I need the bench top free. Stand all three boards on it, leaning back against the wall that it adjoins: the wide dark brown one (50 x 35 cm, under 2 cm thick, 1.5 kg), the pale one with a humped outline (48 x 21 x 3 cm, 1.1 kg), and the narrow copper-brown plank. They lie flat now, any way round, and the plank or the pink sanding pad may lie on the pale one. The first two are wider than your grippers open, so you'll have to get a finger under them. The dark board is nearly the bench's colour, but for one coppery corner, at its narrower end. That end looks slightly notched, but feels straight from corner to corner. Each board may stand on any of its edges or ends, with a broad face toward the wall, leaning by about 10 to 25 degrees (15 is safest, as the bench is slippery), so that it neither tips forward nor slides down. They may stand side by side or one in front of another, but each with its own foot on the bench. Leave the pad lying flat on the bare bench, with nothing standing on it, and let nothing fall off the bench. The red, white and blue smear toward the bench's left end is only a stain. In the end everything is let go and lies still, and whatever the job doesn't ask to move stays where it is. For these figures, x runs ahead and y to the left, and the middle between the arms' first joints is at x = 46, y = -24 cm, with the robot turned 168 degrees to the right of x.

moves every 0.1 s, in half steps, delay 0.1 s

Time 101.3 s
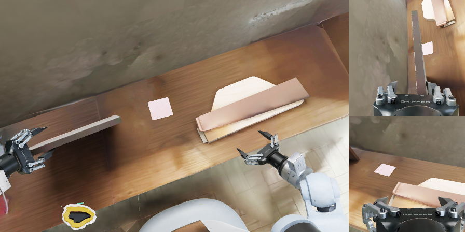C571 R563748313451559564579498562104e611708175 L413688301527572564528558423061e386660168

L447494611494486513500
L447502611493486515500
L448514605492486512500e495472605
L452520600493486510500e502468595
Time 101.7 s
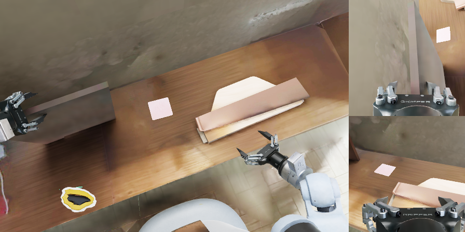C571 R563748313451559564579498562104e611708175 L404685325515576564527559424061e381659193

L447520590494486513500
L453518584495488511500
L456516574494490506500
L460514569494492505500
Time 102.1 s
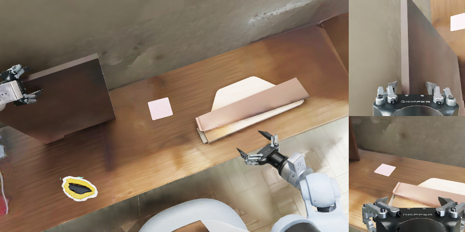C571 R563748313451559564579498562104e611708175 L397687344505578562527559424061e382654211

L459514557497492503500
L464514548497494503500e514482544
L467516538496496501500e514482536
L471516533496496501500
